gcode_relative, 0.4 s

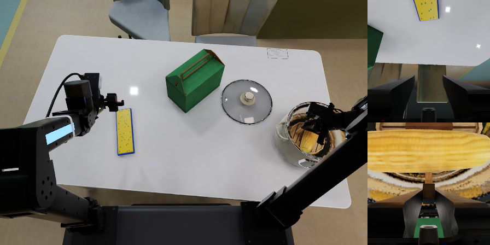R 306 -486 131, 24 43 -87, -85 53 3, 17. L 394 256 239, 70 -3 -72, 4 100 -1, 49. Camera -3 -4 912, 40 -2 -92, -4 -100 0

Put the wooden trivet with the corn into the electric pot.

T1 G91 G1 X-0.1 Y0.1 Z-0.8 A0.3 B0.0 C0.0 S0.0
T2 G91 G1 X0.0 Y0.0 Z0.0 A0.0 B0.0 C0.0 S50.0
